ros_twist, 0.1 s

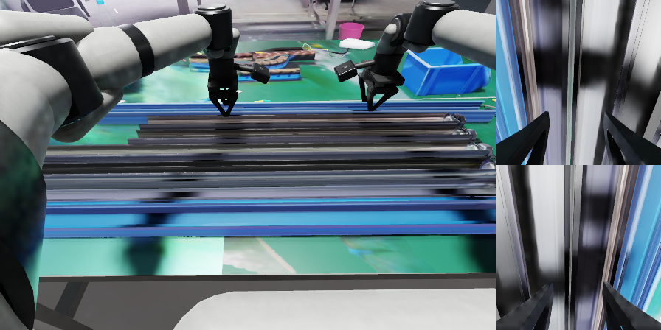R 631 -254 115, 5 0 -100, 100 3 5, 42. L 620 121 117, 6 0 -100, -100 -4 -6, 46. Base. Camera 65 61 463, 70 1 -71, -1 -100 -2

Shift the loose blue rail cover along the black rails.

right_twist: {linear: {x: 0.000, y: 0.000, z: 0.000}, angular: {x: 0.00, y: 0.00, z: 0.00}}
right_gripper: {position: 0.042}
left_twist: {linear: {x: 0.000, y: 0.000, z: 0.000}, angular: {x: 0.00, y: 0.00, z: 0.00}}
left_gripper: {position: 0.046}
cmd_vel: {linear: {x: 0.045, y: -0.001}, angular: {z: 0.00}}
